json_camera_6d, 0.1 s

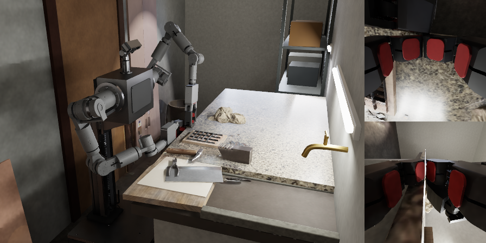R 12 34 2236, 41 -31 86, 0 -94 -34, 5. L 51 49 2221, -4 98 20, 30 -18 94, 1. Camera 798, 0 -94 -34
{"right": {"position": [0.012, 0.034, 2.236], "rotation": [-0.913, -0.139, 0.383, 0.000, -0.940, -0.341], "gripper": 0.005}, "left": {"position": [0.051, 0.049, 2.221], "rotation": [-0.954, -0.092, 0.286, 0.298, -0.178, 0.938], "gripper": 0.001}}

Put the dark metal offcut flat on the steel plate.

{"right": {"position": [0.012, 0.035, 2.236], "rotation": [-0.913, -0.141, 0.383, 0.002, -0.940, -0.341], "gripper": 0.000}, "left": {"position": [0.051, 0.049, 2.220], "rotation": [-0.954, -0.091, 0.285, 0.297, -0.178, 0.938], "gripper": 0.000}}
